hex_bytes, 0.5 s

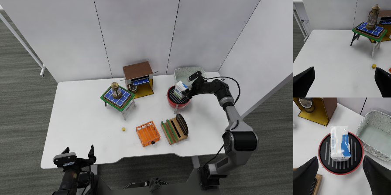R 237 810 535, -40 78 49, 78 0 63, 73. L -291 780 195, -7 46 88, 100 -1 8, 100. Camera 1035, 0 86 51, 100 0 0

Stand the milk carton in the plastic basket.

80C80D84580A8007F947A800800800800800800000
